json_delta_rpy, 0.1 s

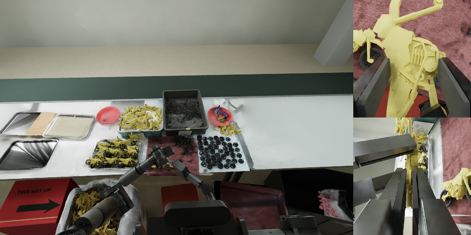R 541 68 133, 71 69 -17, 3 -27 -96, 4. L 570 95 137, 39 -14 -91, 25 -94 25, 34. Camera -98 61 1214, 69 -4 -72, -5 -100 1

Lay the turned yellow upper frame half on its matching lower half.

{"right": {"grip": 0.28}, "left": {"grip": 0.37}}
